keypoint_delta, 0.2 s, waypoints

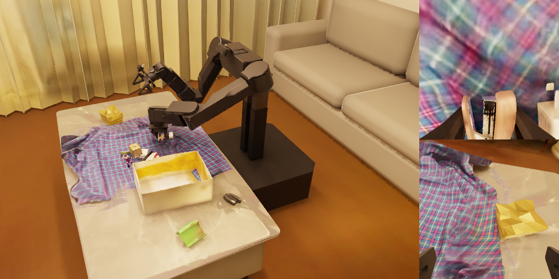R -397 962 1907, -79 54 -29, -43 -15 89, 99. L -265 1184 1765, 9 99 14, 100 -9 -2, 40. Base. Camera 1200, 0 56 83, 100 0 0

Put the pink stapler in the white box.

R500500500 L500499500498500500507500500 B500500500
